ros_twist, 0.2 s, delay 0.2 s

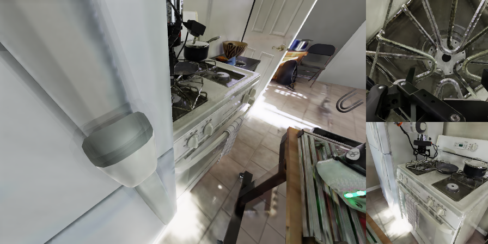R 657 99 80, -3 1 -100, -62 78 3, 88. Camera 373 435 276, 40 -60 -70, -82 -57 2

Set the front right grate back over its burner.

twist: {linear: {x: 0.003, y: 0.002, z: 0.001}, angular: {x: 0.00, y: 0.00, z: 0.00}}
gripper: {position: 0.088}
